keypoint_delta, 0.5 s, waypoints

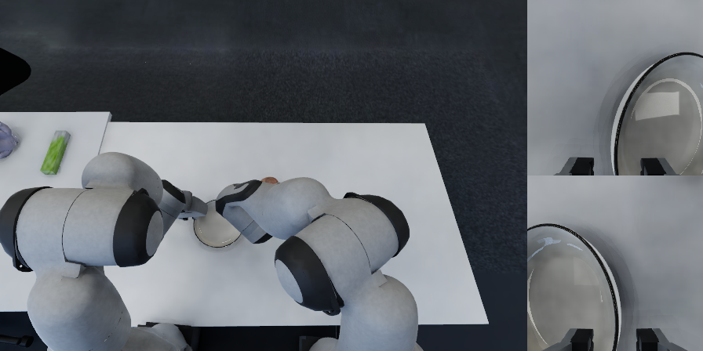R -41 1008 352, -40 91 3, 91 40 -6, 28. L -239 1008 370, 41 91 -3, 91 -41 -7, 30. Camera 1070, 2 88 47, 100 -2 0

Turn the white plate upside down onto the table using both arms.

R493518501505502501496498501 L508518498496503501506498500
